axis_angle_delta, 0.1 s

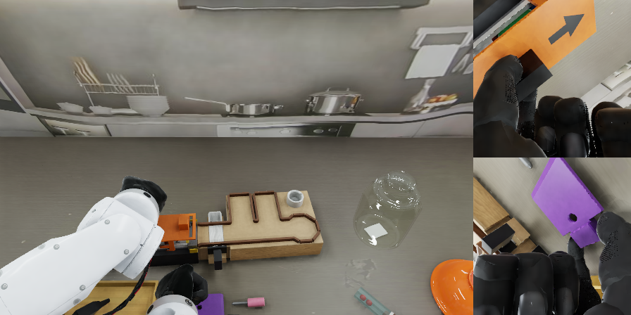R 365 80 20, 0 -13 -99, -99 -10 2, 23, tips -18 -132 176, -20 -173 175, -13 -137 112, 2 -131 102, 13 -132 90. L 500 168 99, 1 -1 -100, 99 14 1, 13, tips 8 135 180, 2 165 177, 2 139 117, 13 138 107, 27 128 86. Camera 73 -8 682, 73 0 -68, 1 -100 1

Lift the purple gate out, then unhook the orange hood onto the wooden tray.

right position: -0.1 0.0 -0.6; rotation: -0.07 0.49 -0.87 0.1; gripper: 0.0; thumb: 0.0 0.0 0.0; index: 0.0 0.0 0.0
left position: 0.0 0.0 0.0; rotation: 0.25 -0.97 0.00 0.1; gripper: 0.0; thumb: -0.1 0.0 0.0; index: 0.0 0.0 0.0
